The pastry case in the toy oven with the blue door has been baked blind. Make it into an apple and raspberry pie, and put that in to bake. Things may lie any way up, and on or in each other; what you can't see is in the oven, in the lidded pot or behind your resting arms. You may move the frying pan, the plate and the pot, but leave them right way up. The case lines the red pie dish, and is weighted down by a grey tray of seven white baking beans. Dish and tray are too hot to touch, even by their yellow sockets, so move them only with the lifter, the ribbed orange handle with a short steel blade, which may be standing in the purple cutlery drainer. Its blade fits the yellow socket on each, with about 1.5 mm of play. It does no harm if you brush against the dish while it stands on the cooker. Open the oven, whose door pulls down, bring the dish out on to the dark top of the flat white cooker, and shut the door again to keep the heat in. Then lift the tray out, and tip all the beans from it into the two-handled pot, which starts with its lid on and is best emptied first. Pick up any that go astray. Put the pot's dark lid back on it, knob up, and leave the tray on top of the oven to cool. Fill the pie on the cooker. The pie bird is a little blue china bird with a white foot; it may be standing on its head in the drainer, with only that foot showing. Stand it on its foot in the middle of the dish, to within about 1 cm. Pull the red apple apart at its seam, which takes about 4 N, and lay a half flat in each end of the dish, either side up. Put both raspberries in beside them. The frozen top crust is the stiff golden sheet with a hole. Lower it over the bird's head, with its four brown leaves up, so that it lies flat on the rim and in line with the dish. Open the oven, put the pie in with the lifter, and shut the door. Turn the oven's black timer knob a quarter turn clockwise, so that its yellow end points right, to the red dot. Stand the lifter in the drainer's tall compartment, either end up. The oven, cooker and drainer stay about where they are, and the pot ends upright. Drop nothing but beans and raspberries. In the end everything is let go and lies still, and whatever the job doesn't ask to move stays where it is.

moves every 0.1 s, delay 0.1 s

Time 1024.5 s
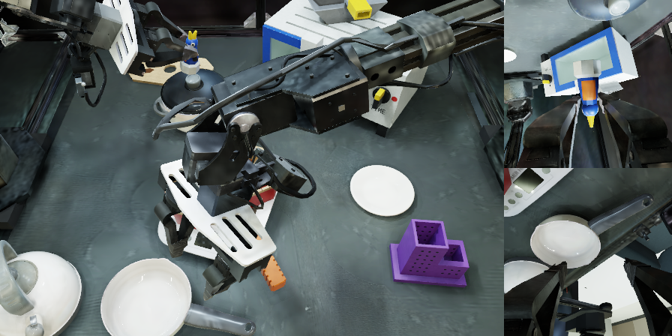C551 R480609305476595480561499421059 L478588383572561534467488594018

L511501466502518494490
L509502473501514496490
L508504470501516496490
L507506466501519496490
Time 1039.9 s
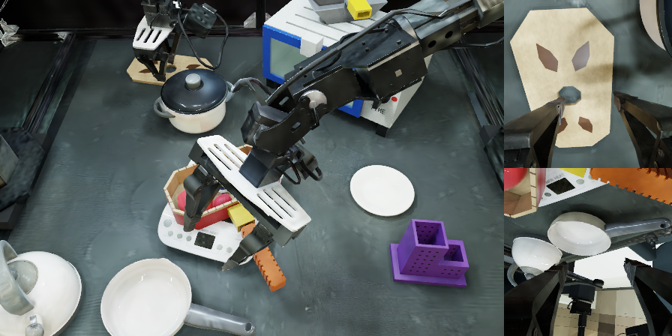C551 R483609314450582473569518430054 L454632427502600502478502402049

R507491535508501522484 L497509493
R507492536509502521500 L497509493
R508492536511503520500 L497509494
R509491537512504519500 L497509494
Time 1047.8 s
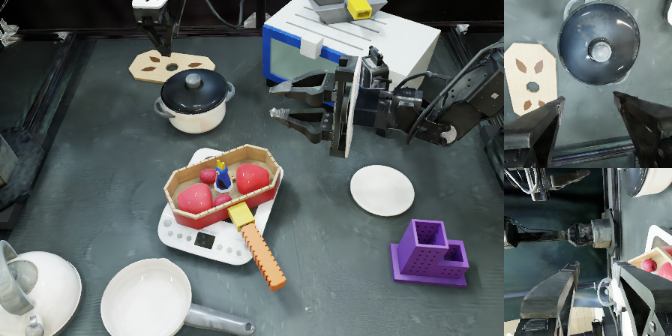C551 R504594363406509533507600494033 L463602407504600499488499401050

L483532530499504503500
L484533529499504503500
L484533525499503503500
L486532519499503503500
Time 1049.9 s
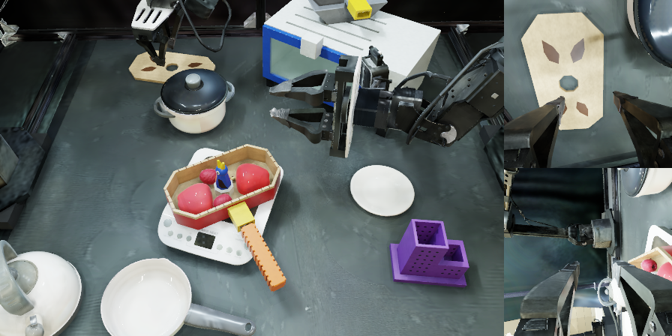C551 R504594363406509533507600494033 L455623427501600501478501403050

L497504498
L498502499
hold
hold
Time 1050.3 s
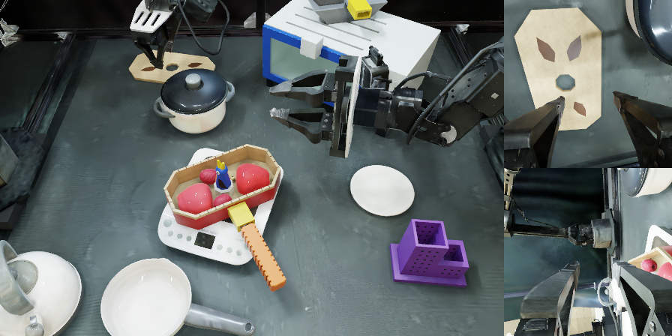C551 R504594363406509533507600494033 L454624427500600500478500403050

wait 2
L500509499
L500517500
L500514500
L500513500
L500513499
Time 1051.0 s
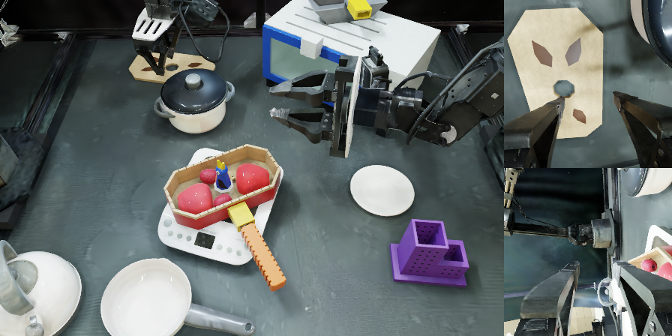C551 R504594363406509533507600494033 L454628427500600499478499403050

L499511500
L500509500
L500508500
L500509500
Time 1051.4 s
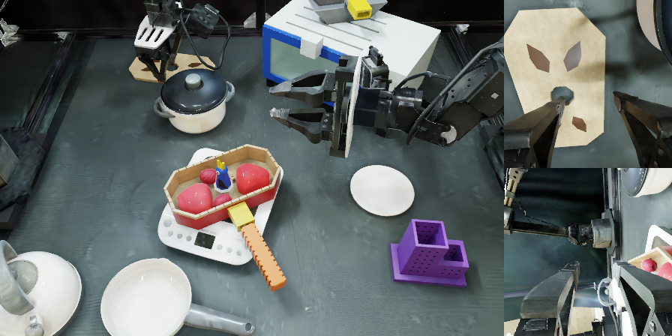C551 R504594363406509533507600494033 L454632427500600499478499402050

L500506500
L500506500
L500506500
L499507500
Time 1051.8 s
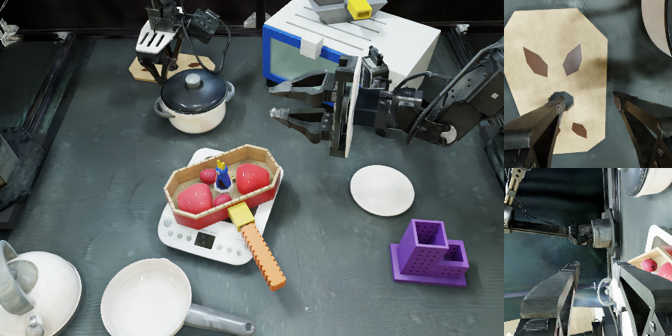C551 R504594363406509533507600494033 L454634427500600499478499403050

L499505500
L500504500
L500505500
L499505500
L499505499
L499504500
L500504500501500500472
L499505499501500500472
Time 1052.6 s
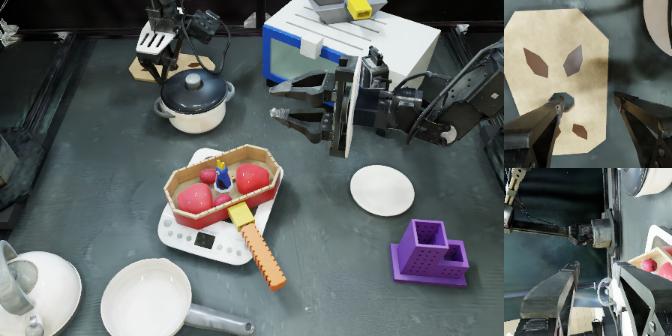C551 R504594363406509533507600494033 L454635427501600500478500402045

L498504499501500501482
L498504499500500501485
L499503499500500501486
L499504499500500501486
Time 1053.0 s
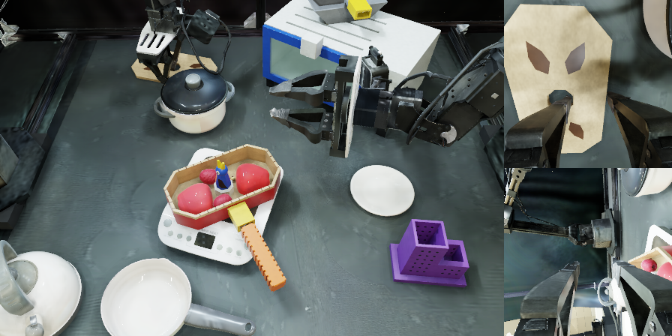C551 R504594363406509533507600494033 L454635427501600500478501402036

L498504499
L498504499
L499504499
L498504499
L498504499
L498504500
L499504499
L498504499
L498504499
L498504499
L499504499
L498504499
L498504499
L498504499
L498500499
L498495499
L497488501
L498480504
L500474507
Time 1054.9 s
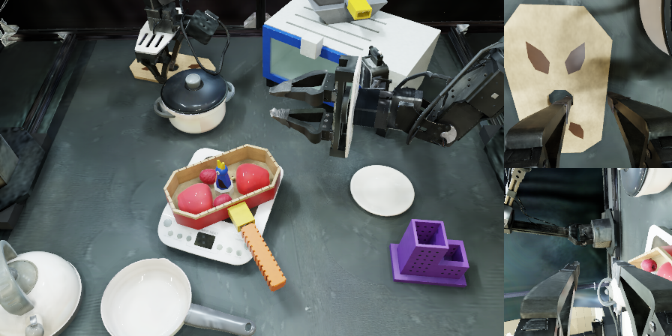C551 R504594363406509533507600494033 L453634426499600499478499402036

L503470510
L504477508
L504485506
L504490505502501498490
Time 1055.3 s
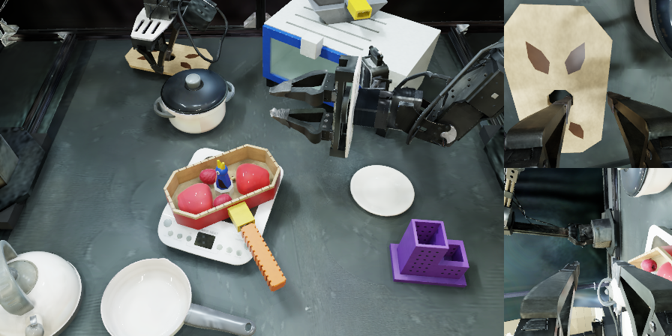C551 R504594363406509533507600494033 L452628427498600498478498402036

L504491505
L504491505
L504491504
L503492503
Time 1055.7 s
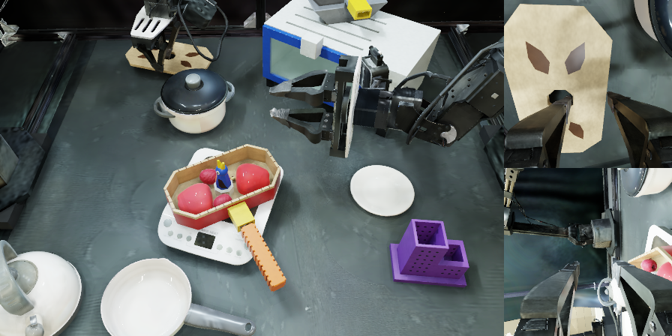C551 R504594363406509533507600494033 L453627428499600499478499403036

L502496502
L501498501
hold
hold
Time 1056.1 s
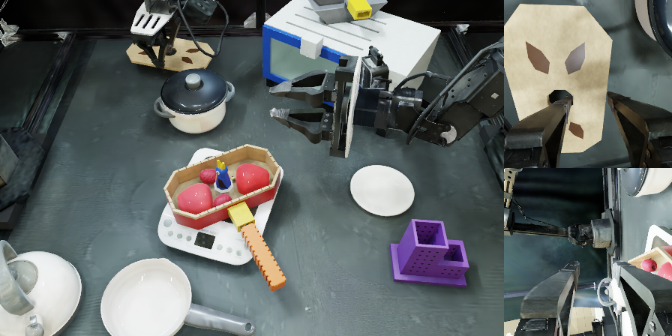C551 R504594363406509533507600494033 L453626428500600500478500403036

L500490503499495499490
L500479505498489498490
L503470493498485497490
L505467480497485497490
L508471468497488498490
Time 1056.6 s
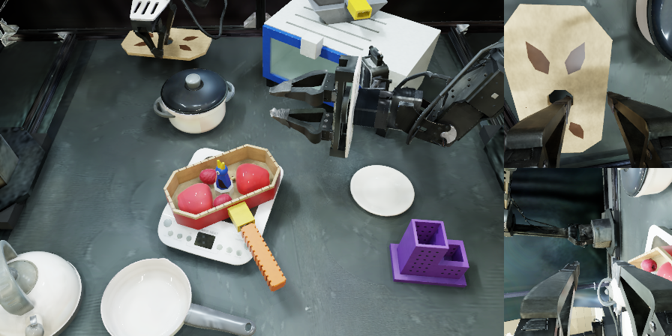C551 R504594363406509533507600494033 L453619428502600498490499400036

L511477462498491499490
L509487468498495500490
L507491467498496500490
L507491464498495500490
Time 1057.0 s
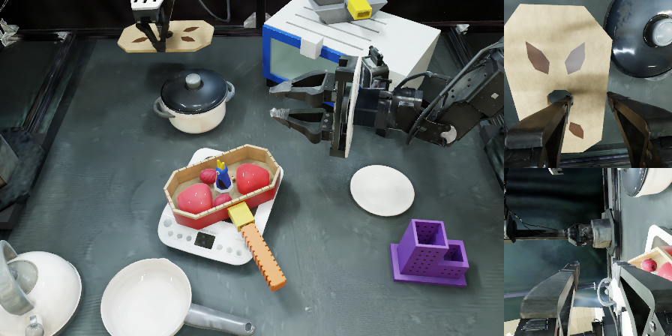C551 R504594363406509533507600494033 L457610418505600498501497400036

L505494469498496500490
L507494466498498500490
L508495463497497501490
L507497468498497501490
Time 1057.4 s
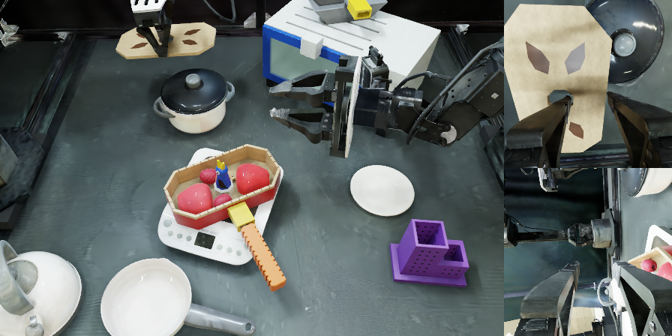C551 R504594363406509533507600494033 L460606408507600497506496400036

L508497466498498501490
L510496464498497501490
L507498470498497501490
L509498467
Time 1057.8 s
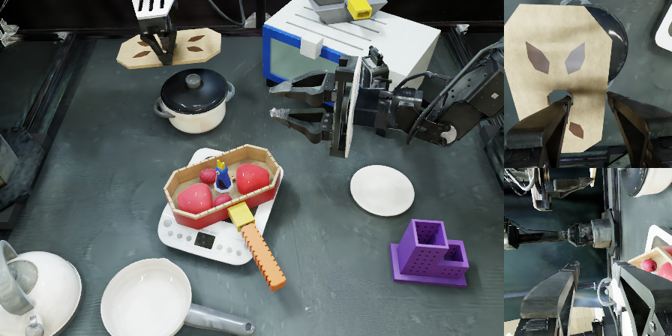C551 R504594363406509533507600494033 L464602398508600496510495401036

L511498465499497501490
L509499469
L511499467499499501490
L514498467499498501490
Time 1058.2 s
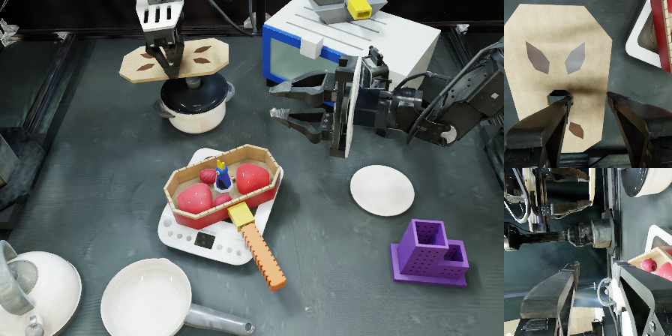C551 R504594363406509533507600494033 L468601387508600495513494401036

L513498472
L513499473
L512501477499499501490
L512502478
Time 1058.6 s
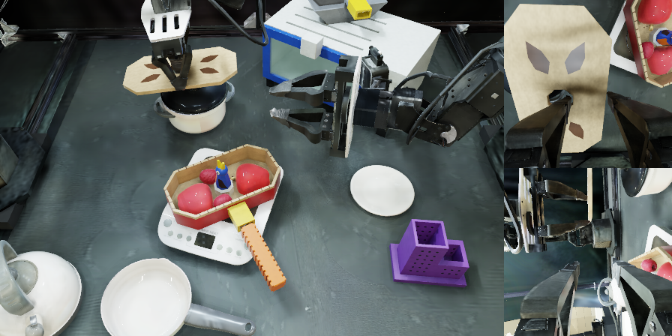C551 R504594363406509533507600494033 L472599378509599494515493401036

L510503480500499502490
L507504486
L506504489
L506505490500499501490
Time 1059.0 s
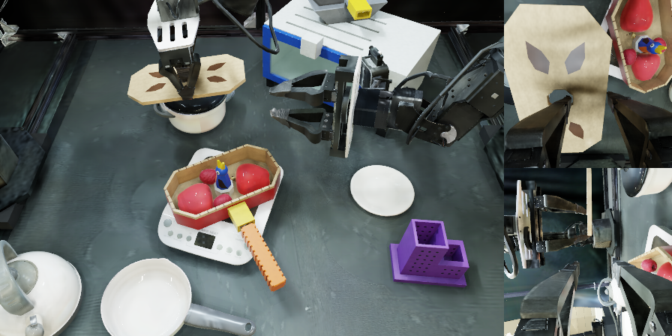C551 R504594363406509533507600494033 L475598372509599494516493402036

L506504490
L506504490
L506505491
L506505491
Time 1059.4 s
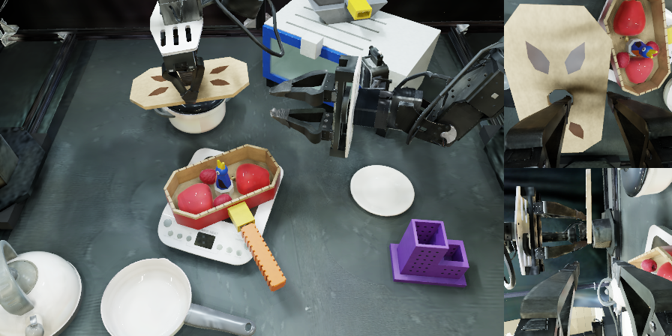C551 R504594363406509533507600494033 L476597369510599494516492402036

L505505492
L503505494
L502505497
L501505498
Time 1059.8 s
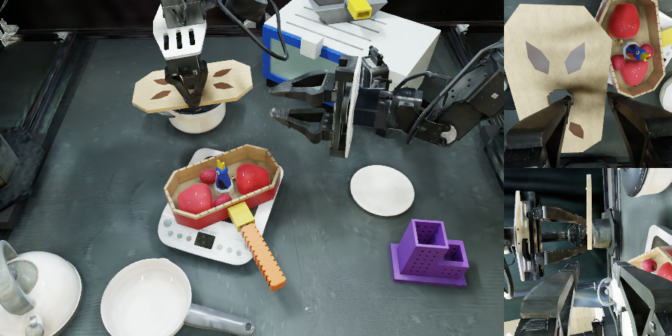C551 R504594363406509533507600494033 L477597368510599494516492402036

L501505498
L501504497
L500503498
hold
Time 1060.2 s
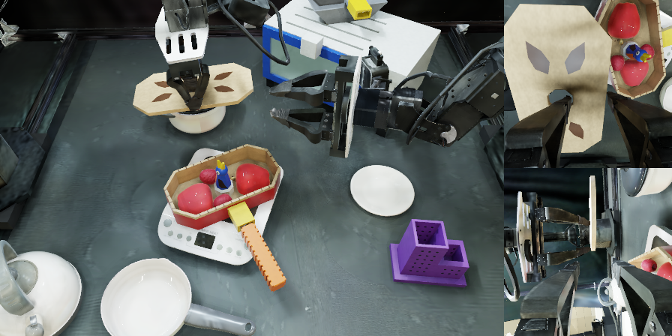C551 R504594363406509533507600494033 L477598367508599494516493402036

hold
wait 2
R492501505
R486504508499501499500
R486503509
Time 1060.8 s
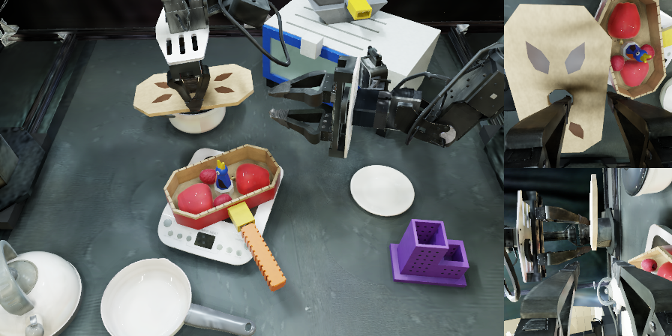C551 R503594363406509533508600494033 L478599367508599494516493402036

R486502510
R486502508
R486502508
R488501507
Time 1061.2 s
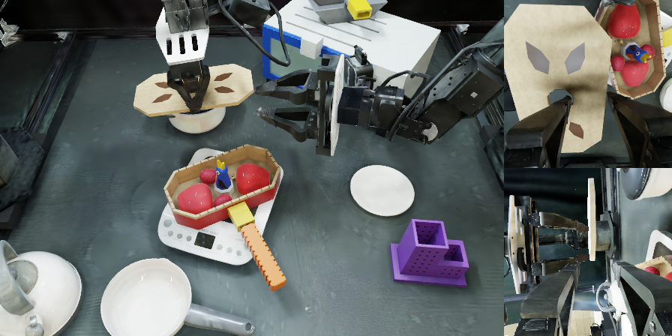C551 R499595366406510533508599494033 L478599367508599494516493402036

R490501506
R490500506
R490500506
R490500507
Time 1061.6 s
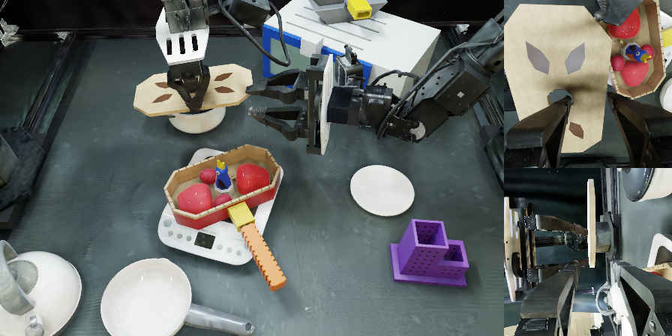C551 R495596367406510533509599494033 L478599367508599494516493402036

R492500506
R495498504
R497498503
R498499503
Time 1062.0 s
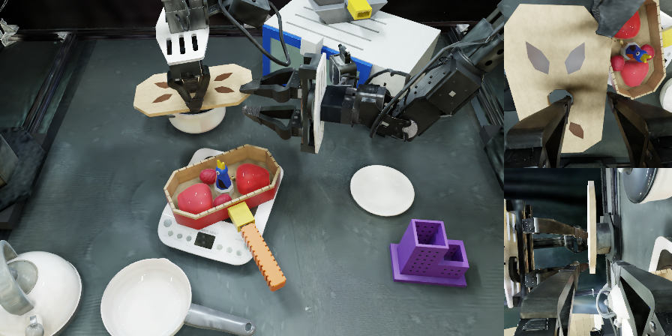C551 R494596367406510533509599494033 L478599367508599494516493402036

R498499503
R498499503
R498500502
R499499502500501500467
R499499500500500500467
R500500501500500500481
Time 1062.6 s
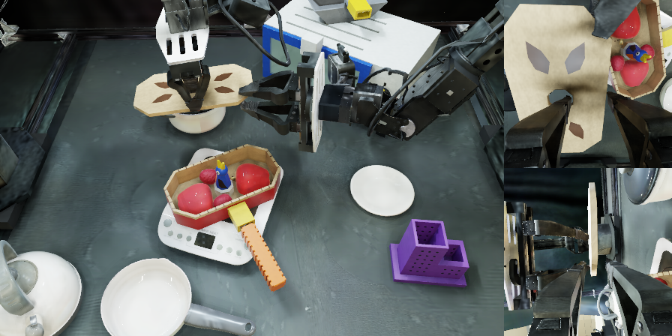C551 R493596368406510534508599493013 L478599367508599494517493402036

R500499500500500500495
hold
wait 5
L501499500499499500522
L501499500499499500522
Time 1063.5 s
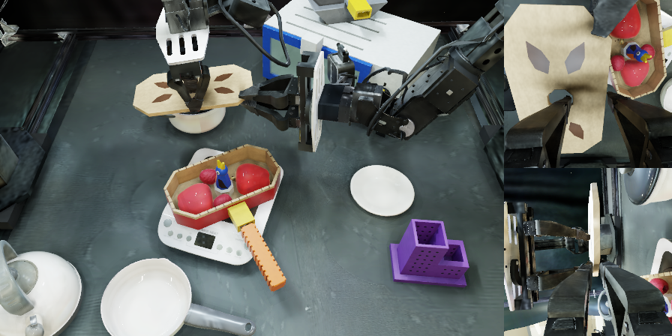C551 R493596368406510534508599493006 L477599367508599494517493402038

L501499500500500500516
hold
hold
hold
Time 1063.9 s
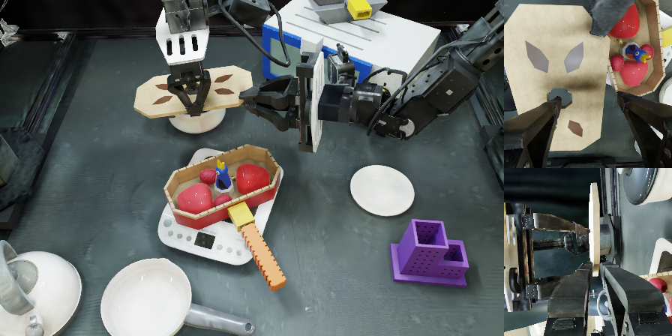C551 R493596368406511534509599493006 L478598367508599494517492402057

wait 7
L499493501
L498487501
L498476502
L498468502
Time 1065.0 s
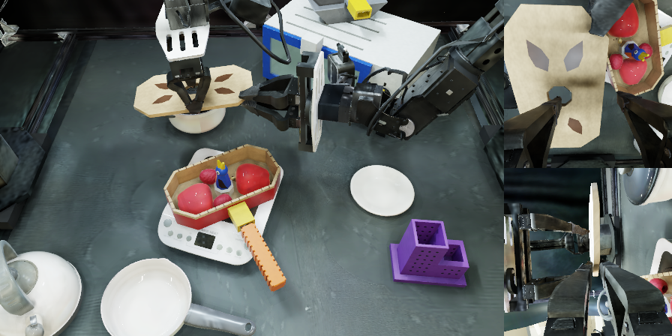C551 R493596368406510534508599493006 L477596367507600494517492402057

L498469502
L497474503
R504499491501496499496 L498484503
R507496482502492499496 L498491503
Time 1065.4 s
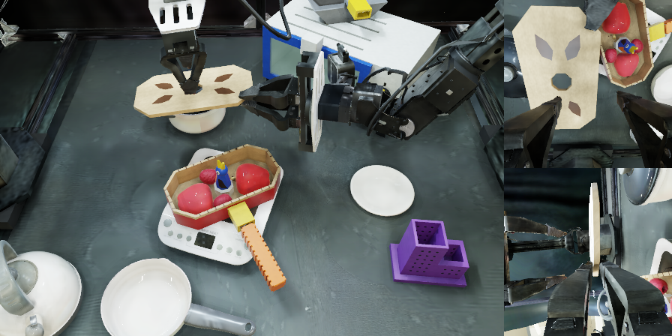C551 R493596368406510534508599493006 L477588367507600494516492402057

R513494470503486498496 L499495502
R516494461504483497496 L499495501
R514495467503486497496 L499495502
R514497465502486497496 L499495502
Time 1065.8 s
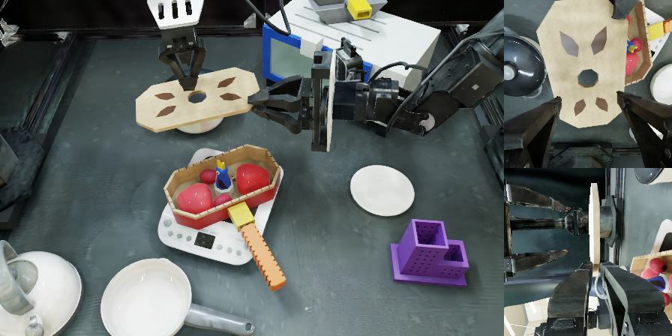C551 R497593360403510521510600499006 L477587367507600494516492402057

R514498467502486497496 L500497502
R514498467502486497496
R509500478501490497496
R507508482501493497496
